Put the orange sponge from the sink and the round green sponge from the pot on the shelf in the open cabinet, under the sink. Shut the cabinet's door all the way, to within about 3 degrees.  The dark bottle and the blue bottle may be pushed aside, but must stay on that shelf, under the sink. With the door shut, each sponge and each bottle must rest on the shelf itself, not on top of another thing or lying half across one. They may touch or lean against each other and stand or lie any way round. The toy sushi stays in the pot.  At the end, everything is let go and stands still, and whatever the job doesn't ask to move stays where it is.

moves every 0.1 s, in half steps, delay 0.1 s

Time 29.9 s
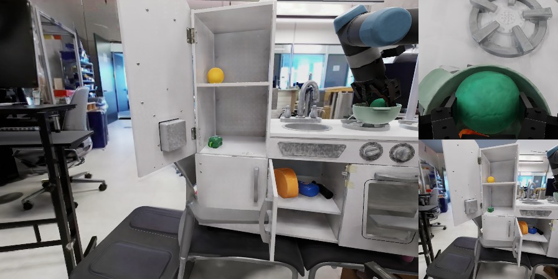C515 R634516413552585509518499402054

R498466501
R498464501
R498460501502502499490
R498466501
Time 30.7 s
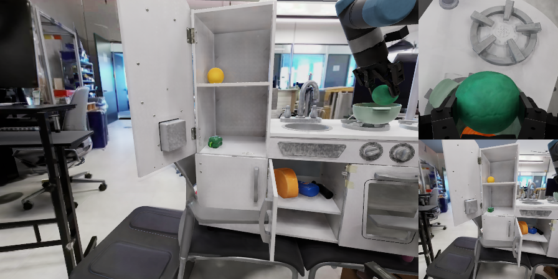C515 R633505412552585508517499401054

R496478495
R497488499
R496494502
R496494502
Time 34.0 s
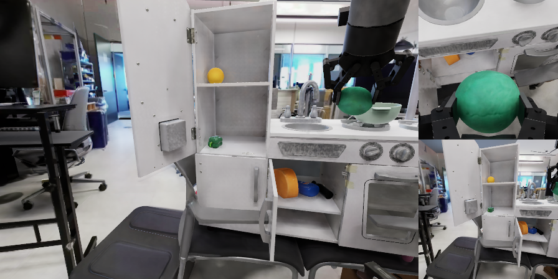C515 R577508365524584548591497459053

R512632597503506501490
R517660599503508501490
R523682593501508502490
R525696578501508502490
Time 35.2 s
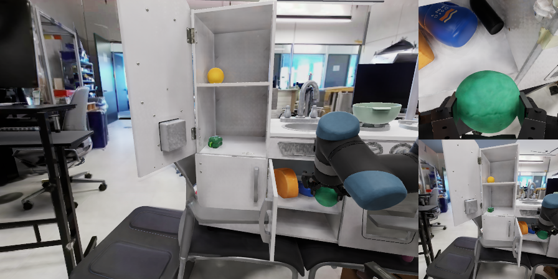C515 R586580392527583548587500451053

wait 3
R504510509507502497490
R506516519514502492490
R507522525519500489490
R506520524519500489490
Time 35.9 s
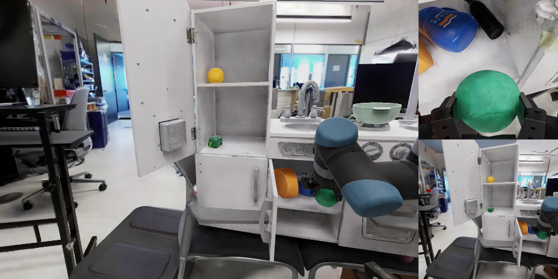C515 R587582394530580552586500450053

R506520524519500489490
R507520525519500488490
R505520526519500488490
R504518524517498488490
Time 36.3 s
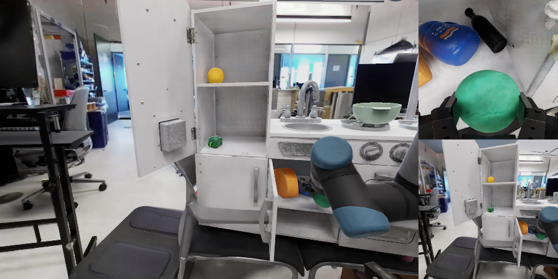C515 R588586399536569562586500450053

R502510514510500493490
R504510514508498494490
R502510514510500493490
R504512518514500492490
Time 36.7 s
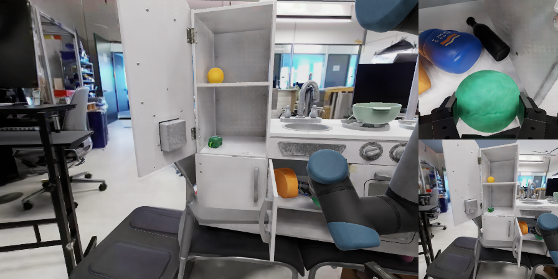C515 R589588402538564567586500450053

R503512516512500493490
R504510514510500493490
R502510514508498494490
R500506511507500495490
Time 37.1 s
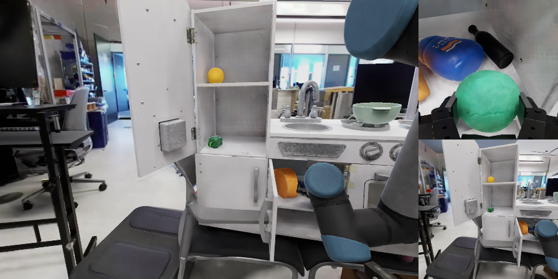C515 R590590405541557571586501450053

R500506511505498496490
R502504510505500496490
R502504510505500496490
R502502510505500496490
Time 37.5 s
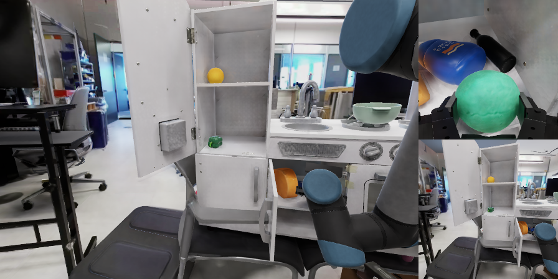C515 R590591407542553573586501450053

R501502508
R501502508503498497490
R502504506503500497490
R502504506505500496490
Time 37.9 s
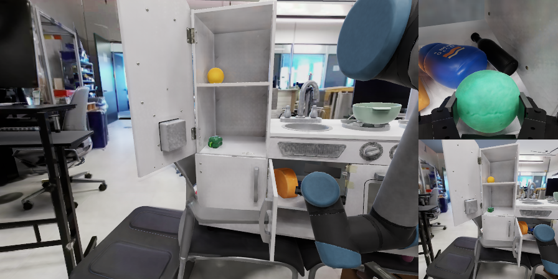C515 R590591409543551574587500450053

R502502506
R501502506
R500502504502500499490
R502502504503500497490
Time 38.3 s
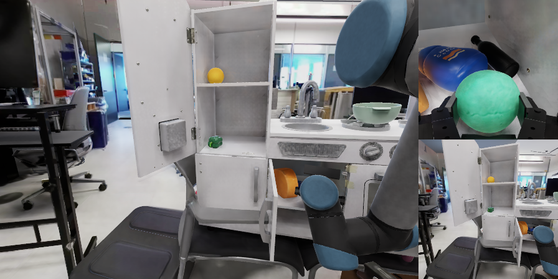C515 R591591410544549575586500450053

R502502504
R502502506
R500502504502498499490
R500502504504498498490
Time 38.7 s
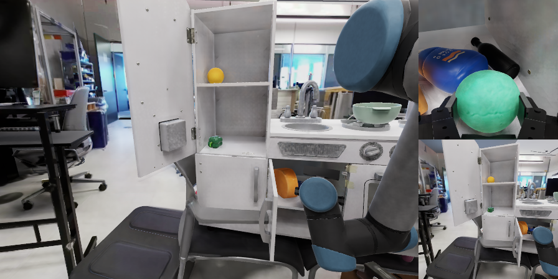C515 R591591411544548576586500450053

R500504504
R502504506503500497490
R502502504
hold
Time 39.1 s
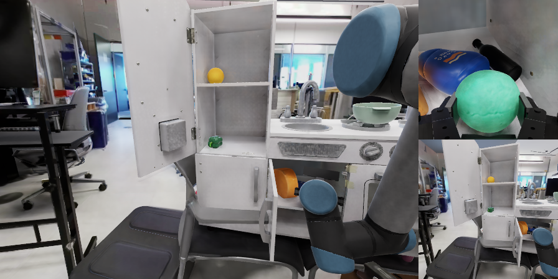C515 R591592411544546577587500450053

hold
hold
hold
R500500500500500500516
R500500500500500500516
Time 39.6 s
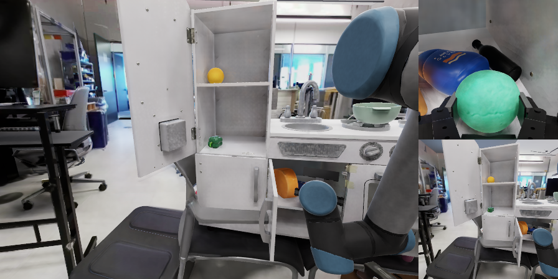C515 R591592412544545577587500450053

R500500500500500500516
R500500500500500500511
hold
hold
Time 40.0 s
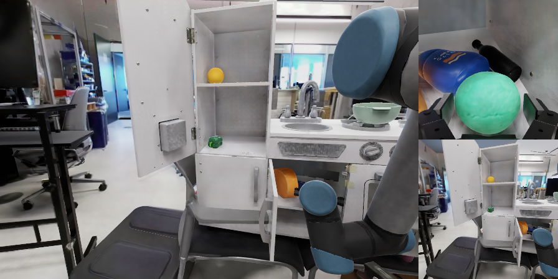C515 R591592411544545577587500450069

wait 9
R497490499
R492464492496498502500
R484426483491494504500
R478388468486490508500
R471364449485488511500
R471352423483488512500
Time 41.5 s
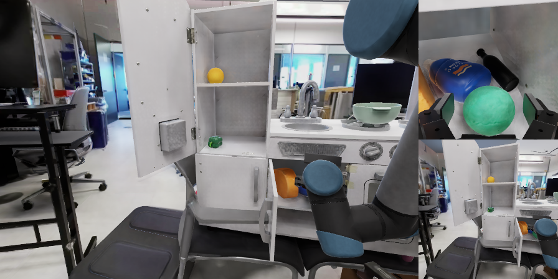C515 R588579407540552576589499454069

R471354397481488512500
R474362374481486512500
R473378359481488512500
R478400355483488512500
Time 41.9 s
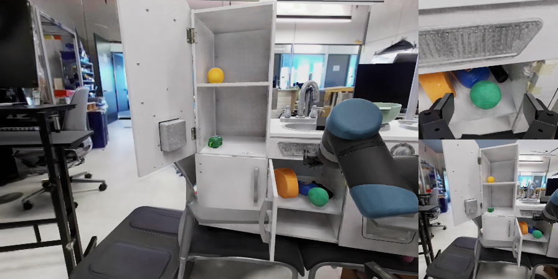C515 R583554388530563572592500461069

R482424364485492511500
R488448387489492509500
R492470427492496506500
R496486467
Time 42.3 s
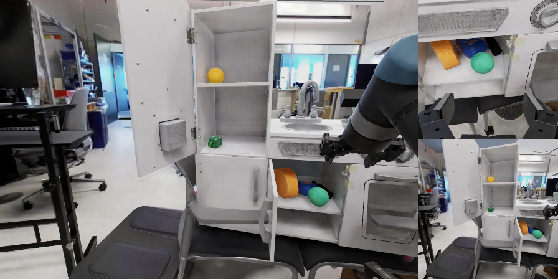C515 R580542365522571567594502467069

R499494492
hold
hold
hold
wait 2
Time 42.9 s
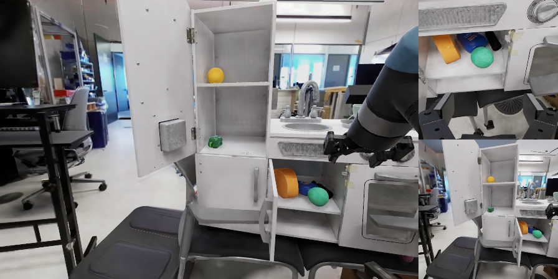C515 R580541363521572566594502467069

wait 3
R491504510
R461512535496494502500
R416524567492488501500
R372536591488482503500
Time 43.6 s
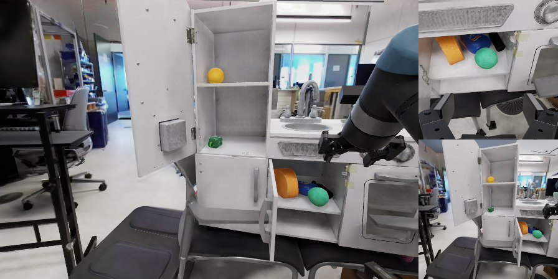C515 R576542366520573566595503469069

R336544600487480501500
R314546594486478502500
R306544580485478500500
R319538559487482499500
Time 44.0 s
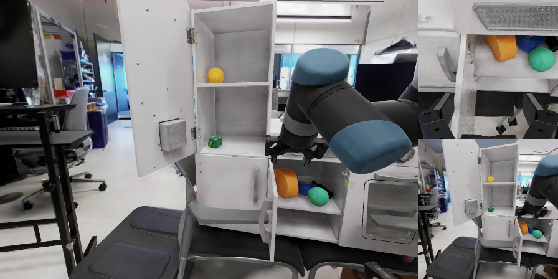C515 R547548383511578561598502481069

R350532537488486498500
R401522519493490499500
R456512508497494499500
R488508503
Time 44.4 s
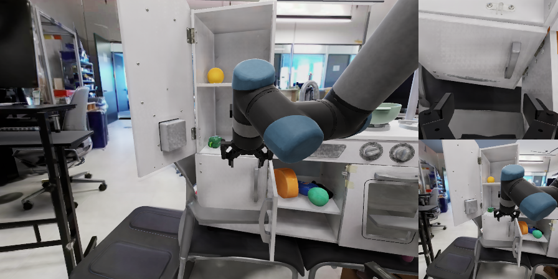C515 R523553390506582557599500489069

R500506500
R499506498
R499506498
R500504500
hold
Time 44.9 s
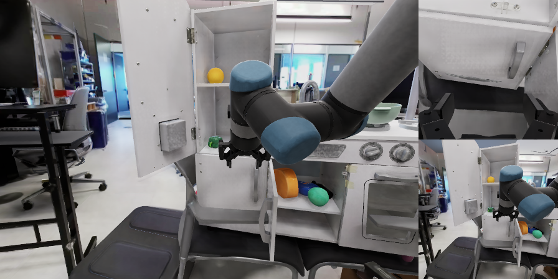C515 R522553390506582557599500490069

hold
hold
R505512502
R510524502
R512532503
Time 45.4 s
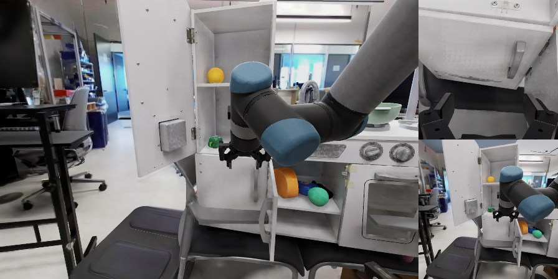C515 R522554390506582557599500490069

R512530503
R519524503
R527520501
R533518501
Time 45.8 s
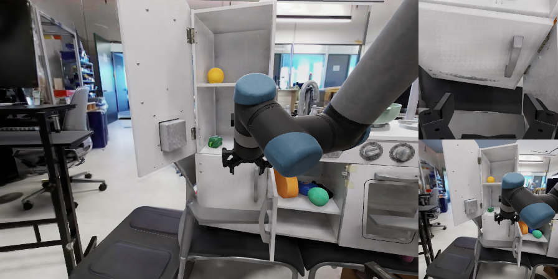C515 R526559391506582558599500490069

R529516501
R529510501
R530506500
R534504498
